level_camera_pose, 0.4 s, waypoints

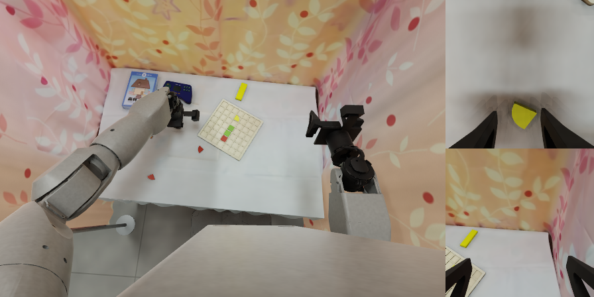R 310 591 280, 2 38 92, 100 0 -2, 89. L -198 920 392, 0 100 -1, -4 -1 -100, 40. Base. Head 0 74. Camera 942, 0 96 28, 100 0 0
R578648320502538592600500498089 L451730348500600499496499400040 B500500500 E500500

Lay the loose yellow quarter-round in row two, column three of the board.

L449732347500600499498499400041 E500499
